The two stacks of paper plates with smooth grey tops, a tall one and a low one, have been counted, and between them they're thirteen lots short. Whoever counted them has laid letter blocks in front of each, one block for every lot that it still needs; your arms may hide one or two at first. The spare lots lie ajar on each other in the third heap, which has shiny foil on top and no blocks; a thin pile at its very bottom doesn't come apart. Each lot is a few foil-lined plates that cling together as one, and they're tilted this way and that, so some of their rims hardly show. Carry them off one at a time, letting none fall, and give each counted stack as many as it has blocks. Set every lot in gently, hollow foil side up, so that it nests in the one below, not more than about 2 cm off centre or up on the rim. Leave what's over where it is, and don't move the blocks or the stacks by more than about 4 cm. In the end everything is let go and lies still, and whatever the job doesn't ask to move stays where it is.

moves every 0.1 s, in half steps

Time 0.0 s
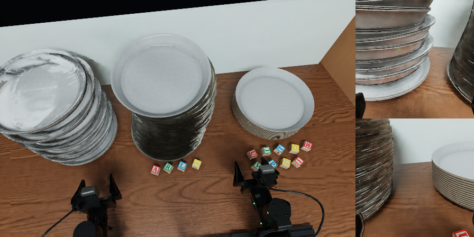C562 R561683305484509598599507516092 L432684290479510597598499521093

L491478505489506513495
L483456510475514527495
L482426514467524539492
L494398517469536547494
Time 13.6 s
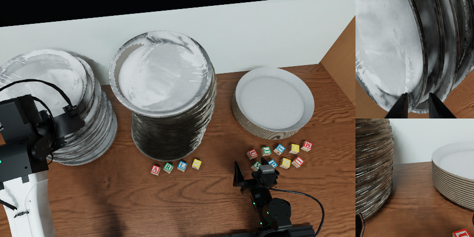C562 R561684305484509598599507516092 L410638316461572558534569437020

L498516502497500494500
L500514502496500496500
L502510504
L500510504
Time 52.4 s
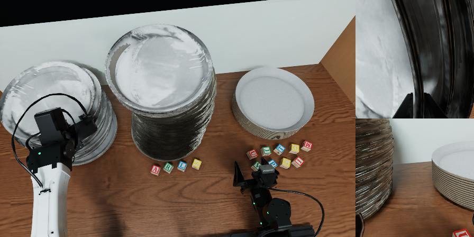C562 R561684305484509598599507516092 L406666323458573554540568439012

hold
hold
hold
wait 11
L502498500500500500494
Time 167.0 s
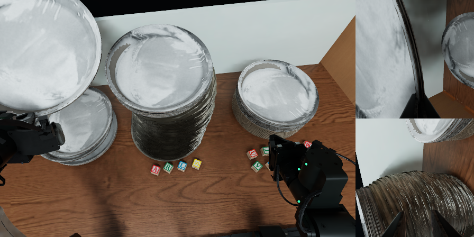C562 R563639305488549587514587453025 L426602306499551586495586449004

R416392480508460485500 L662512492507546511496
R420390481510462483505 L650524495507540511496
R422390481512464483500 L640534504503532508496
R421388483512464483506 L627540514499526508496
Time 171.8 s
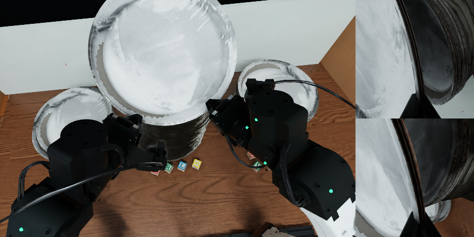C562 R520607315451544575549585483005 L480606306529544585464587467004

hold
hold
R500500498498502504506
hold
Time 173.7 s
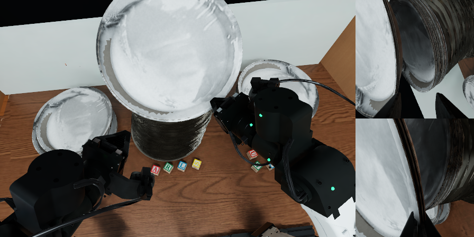C562 R524608316453545576548585479004 L473604292528547584466586463032

R579484481493510505496 L409566500491468489500
R602474473491516509496 L409602520485468490500
R616468471491520511496 L421618525479476490500
R626476474490524513496 L425618526479480488496
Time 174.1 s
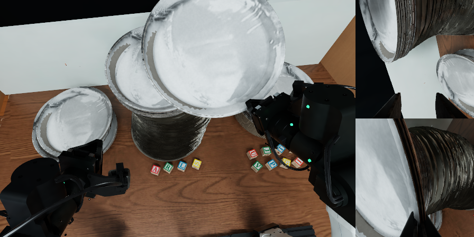C562 R546607314466551579542583464004 L454620294510553584481584450031

R625488482489522513496 L429616526481482488500
R619512495485520512496 L429612522483484488500
R612524510484518514496 L427612522483484488500
R602548527482516514496 L425612522483484490500
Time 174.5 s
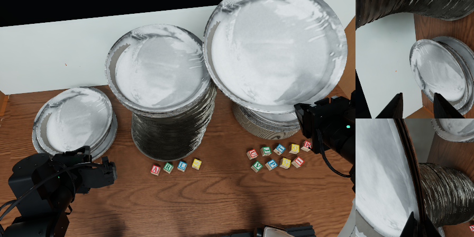C562 R571609312482557580528581448004 L439640298500561579497579439028

R597564535482518514496 L425612524485484490500
R582592543480520514496 L421612523485482490500
R574612555478526514496 L419616523483480490500
R554630554476530513496 L417620525481478490495
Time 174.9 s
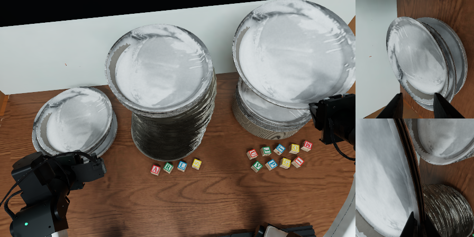C562 R587623321490564576517577438004 L425659301491567574510574434027

R543636549476538513496 L415622523479478488495
R527640547476542513496 L421618523481478488500
R513642550476542513496 L427614526481476488500
R508644551476544513496 L449602528485480490500
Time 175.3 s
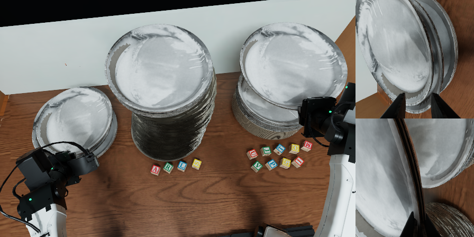C562 R591645331500571570503570429004 L413678307487574566522567429024

R512644556476546513496 L459592528485480492500
R516646552477540511496 L471574523489484495500
R521648545479534510496 L480560520492490497500
R515632524483524506496 L489540511494494499500
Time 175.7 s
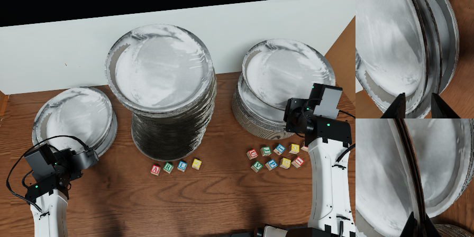C562 R593665340508576564489564424004 L408688311484577562529564429024

R509616509489516505496 L496526504
R500592498491508505496 L496516502
R497578494491506505496 L496514502
R495554493494504503496 L496514500
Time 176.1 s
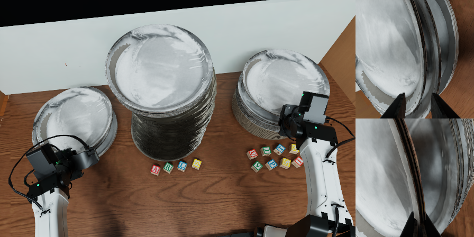C562 R594677341511577562486563424004 L408689311484577561530563428024

R494538495494504503496 L498512500
R492528495494502503496 L498508500
R492524497496502504496
R492524497496502504496
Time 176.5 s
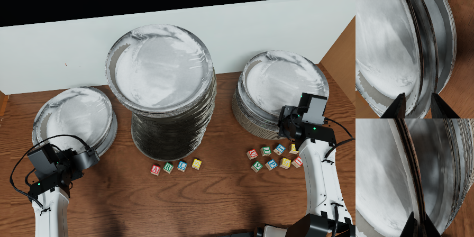C562 R595678341511578562485563424004 L407691311484578560530562428024

R492524497494502503496
R494522495494502503496
R496514498
R498510496
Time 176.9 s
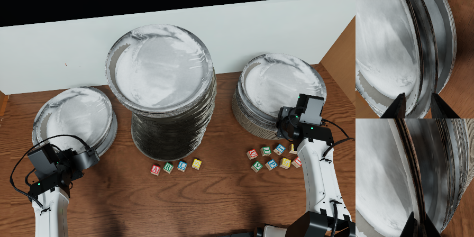C562 R594680341510579561484562423004 L407691311484578560530562428024

R500504498
R500504498
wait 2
R496508500 L497512512
R494514499 L493522523
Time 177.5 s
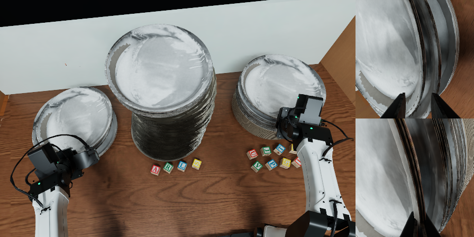C562 R593682340510580560484561422004 L407691312483578561530563428024

R494516499 L495532526
R498510504 L498534522
R500500504504500498514 L496528518
R500494504504500498509 L496526516
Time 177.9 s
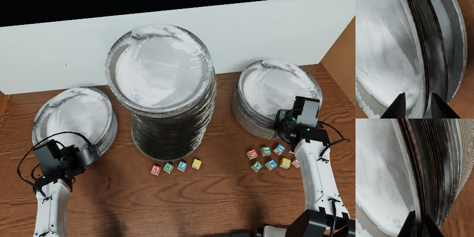C562 R593684340510580559484560422007 L406696316484578561529563427024

R498480496502500500506 L496522514
R497466490 L499518512
R493442475506500499500 L501516506498500498487
R491412469517500496500 L502514502500500498487
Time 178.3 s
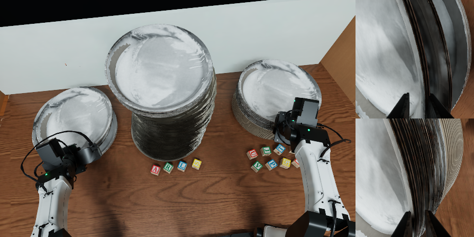C562 R592684336509582556483557419014 L405700318484578560529562427015

R485404440533500494500 L502508500500500498494
R480414413545500491500 L502504500
R477452397543500493500
R479480399537500494500
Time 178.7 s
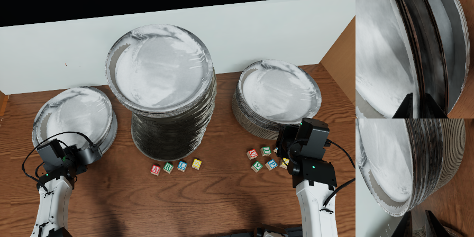C562 R588672322513567573487575435014 L405701318484578560529562427012

R487494422527500497500
R489498440520500498500
R493494469514498500500
R500496486508500501500
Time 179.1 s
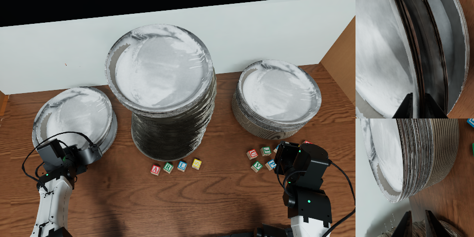C562 R586672313515558580489581443014 L405701318484578560529562427012

R502496498
hold
L502498500500500498494
L502498500500500498494
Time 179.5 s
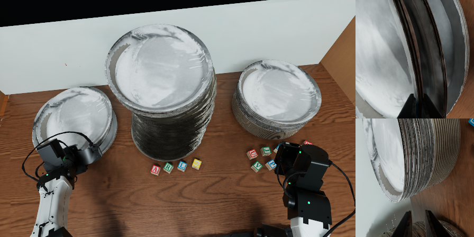C562 R586671313515558580488582444014 L405701318484578560529562427006

hold
hold
hold
hold
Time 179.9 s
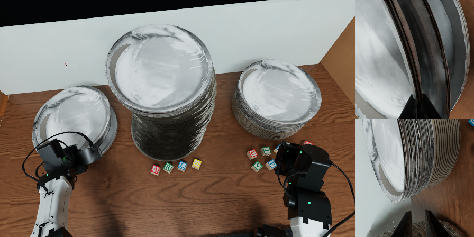C562 R586672313515558580488582444014 L405701318484578560529562427005

L500482498504500504490
L496464496505500509495
L495448493505498511496
L491432493502498514496
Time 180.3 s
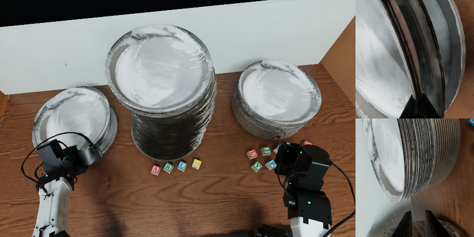C562 R586672313514558581488582444014 L406699316485579559529561426005

L486428498504498517496
L481426506508498519496
L481434510510498519496
L482438514512500517496
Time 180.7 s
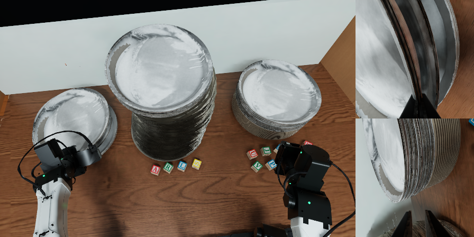C562 R586671313514557581488582444014 L406697315483580557529559425005

L484442514512500515496
L484444514510502515496
L484444514510502515496
L484444516512502515496
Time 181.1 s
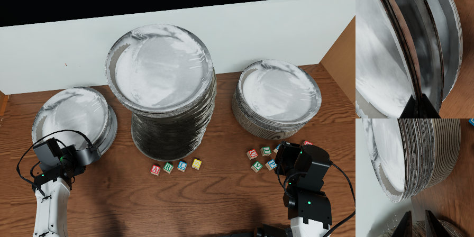C562 R586671313514557581488582444014 L406696315483580557528560425005

L487454513511500513496
L493474507505500509496
L496490504
hold
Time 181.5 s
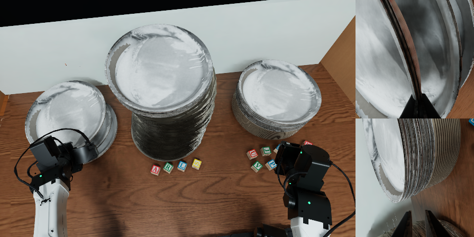C562 R586671313514557581488582444014 L404690316478577560525564427005

hold
hold
hold
L500480500
L500464498
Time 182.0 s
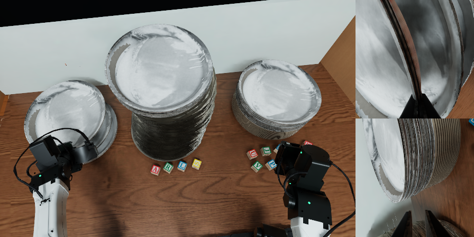C562 R586671313514557581488582444014 L404689316478577560524564427005

L497436492508504503496
L492418485515508506496
L488394481521514508496
L485378476523518509496
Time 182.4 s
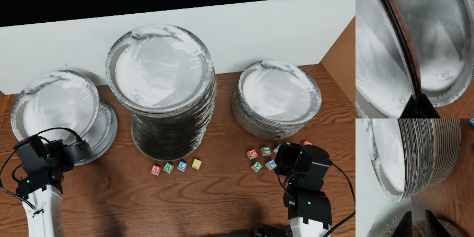C562 R586671313514557581488582444014 L402674314476571567519571432005

L486366478525524509496
L490360481525528509496
L492358483525530509496
L494358483527530509496
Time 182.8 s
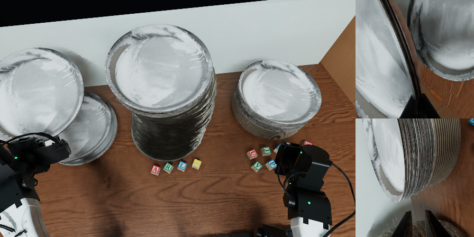C562 R586671313514557581488582444014 L397649310476559577508580441005

L498358486527532509496
L497362488525532509496
R485478494502492498500 L511370493525534507496
R469458490502486496500 L521378494524532505496
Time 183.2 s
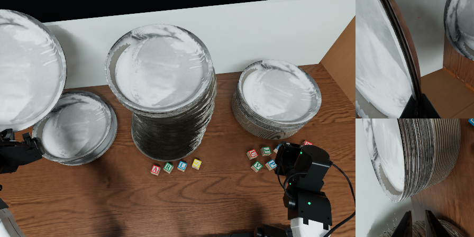C562 R586671313514557581488582444014 L395624306479545587495588453005

R447426484507476493500 L557390496520534502496
R433390486513466487500 L581398495516532502496
R417364483518460486508 L613432499508532501496
R410358480518456484508 L630458505502530500496
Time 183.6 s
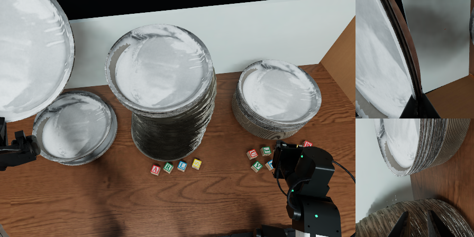C562 R576658309503555583499583445019 L410603304491535593482592464005

R406354477518454484507 L642496506496528500496
R408360476516454484500 L639508499496520502496
R410364476514456483506 L635524497494512501496
R412370476514458481500 L624538506490506501496
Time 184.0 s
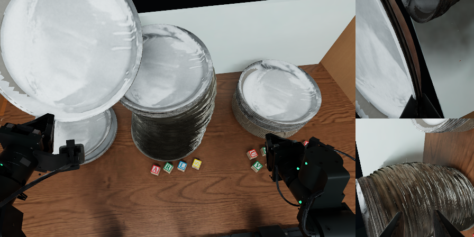C562 R562638305485550586515587452026 L436598303507531595470591472005

R418370477514460481505 L611550518486500500496
R422370477514462481500 L602556527484496502496
R422370477516464482506 L593554531483492506496
R422372477516464482505 L589548530485490508496
